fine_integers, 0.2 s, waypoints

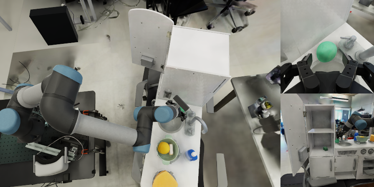R 887 52 159, 48 34 -81, 57 -82 0, 66. Camera 633 -270 1133, 3 41 -91, 100 -7 0
88656,5186,15870,-26920,-8454,-8699,6561

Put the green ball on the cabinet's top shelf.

88689,5201,15749,-26931,-8456,-8703,6596
